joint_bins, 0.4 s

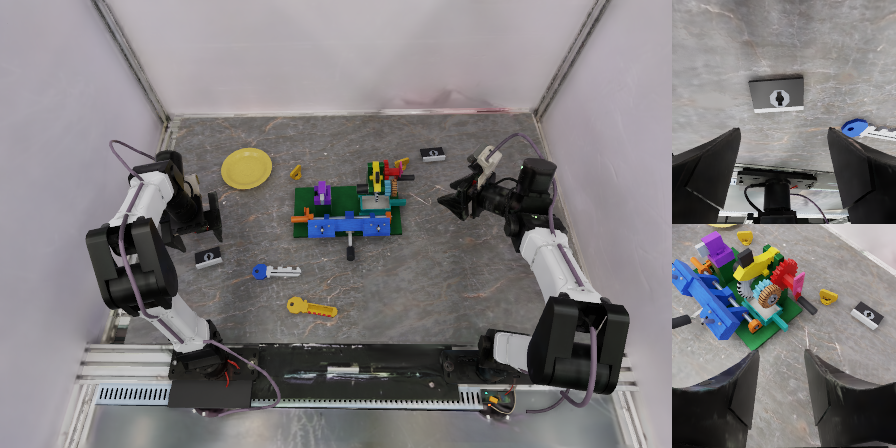R joints -8 73 44 -1 -54 -25, 345 -220 189, 61 73 -30, 77 -64 0, 46. L joints 13 97 70 -58 1 -3, 277 365 78, 8 -1 -100, 27 -96 3, 85. Camera -160 0 962, 48 4 -88, 2 -100 -3

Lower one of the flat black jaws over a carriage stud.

128 128 128 128 128 128 135 127 128 120 135 128 128 253
